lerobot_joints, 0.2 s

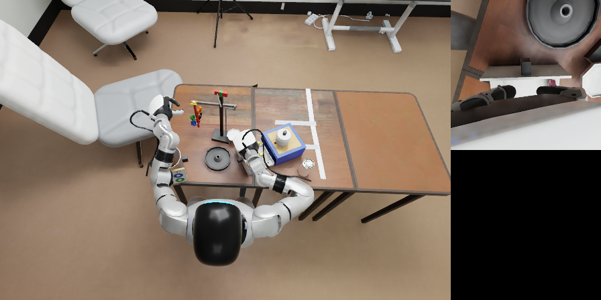R joints -36 -55 63 -35 -52 41 46, 350 -88 106, 7 -2 -100, 91 41 5, 26, tips -20 115 169, -21 153 173, -20 111 95, -39 113 88, -57 125 83. L joints -44 32 -14 12 30 62 -33, 495 195 228, 47 -61 -64, 81 58 5, 23, tips 5 117 169, 5 152 171, 13 112 98, 34 115 95, 53 125 92. Camera -173 -20 1067, 49 1 -87, 4 -100 0
{"right_j1.pos": -35.9, "right_j2.pos": -55.2, "right_j3.pos": 63.4, "right_j4.pos": -34.5, "right_j5.pos": -52.0, "right_j6.pos": 41.4, "right_j7.pos": 46.0, "right_grip.pos": 25, "right_thumb_x.pos": -19.5, "right_thumb_y.pos": 115.3, "right_thumb_z.pos": 169.0, "right_index_x.pos": -20.5, "right_index_y.pos": 152.7, "right_index_z.pos": 173.2, "right_middle_x.pos": -19.9, "right_middle_y.pos": 111.3, "right_middle_z.pos": 94.5, "right_ring_x.pos": -39.5, "right_ring_y.pos": 113.5, "right_ring_z.pos": 88.4, "right_little_x.pos": -57.4, "right_little_y.pos": 124.9, "right_little_z.pos": 83.5, "left_j1.pos": -44.3, "left_j2.pos": 32.1, "left_j3.pos": -14.3, "left_j4.pos": 11.9, "left_j5.pos": 29.6, "left_j6.pos": 61.9, "left_j7.pos": -32.5, "left_grip.pos": 22, "left_thumb_x.pos": 5.3, "left_thumb_y.pos": 117.0, "left_thumb_z.pos": 169.0, "left_index_x.pos": 5.0, "left_index_y.pos": 152.3, "left_index_z.pos": 171.3, "left_middle_x.pos": 13.4, "left_middle_y.pos": 112.2, "left_middle_z.pos": 97.6, "left_ring_x.pos": 33.7, "left_ring_y.pos": 114.5, "left_ring_z.pos": 94.8, "left_little_x.pos": 53.0, "left_little_y.pos": 124.6, "left_little_z.pos": 92.0}

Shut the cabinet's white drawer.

{"right_j1.pos": -38.7, "right_j2.pos": -49.5, "right_j3.pos": 71.3, "right_j4.pos": -34.6, "right_j5.pos": -65.6, "right_j6.pos": 46.5, "right_j7.pos": 54.4, "right_grip.pos": 32, "right_thumb_x.pos": -19.5, "right_thumb_y.pos": 115.6, "right_thumb_z.pos": 168.9, "right_index_x.pos": -20.5, "right_index_y.pos": 152.4, "right_index_z.pos": 173.1, "right_middle_x.pos": -19.8, "right_middle_y.pos": 111.3, "right_middle_z.pos": 94.5, "right_ring_x.pos": -39.5, "right_ring_y.pos": 113.5, "right_ring_z.pos": 88.4, "right_little_x.pos": -57.4, "right_little_y.pos": 125.0, "right_little_z.pos": 83.3, "left_j1.pos": -44.3, "left_j2.pos": 32.1, "left_j3.pos": -14.3, "left_j4.pos": 11.9, "left_j5.pos": 29.6, "left_j6.pos": 61.9, "left_j7.pos": -32.5, "left_grip.pos": 25, "left_thumb_x.pos": 5.3, "left_thumb_y.pos": 117.0, "left_thumb_z.pos": 169.0, "left_index_x.pos": 5.0, "left_index_y.pos": 151.7, "left_index_z.pos": 171.0, "left_middle_x.pos": 13.4, "left_middle_y.pos": 112.3, "left_middle_z.pos": 97.6, "left_ring_x.pos": 33.7, "left_ring_y.pos": 114.6, "left_ring_z.pos": 94.7, "left_little_x.pos": 53.0, "left_little_y.pos": 124.6, "left_little_z.pos": 92.0}
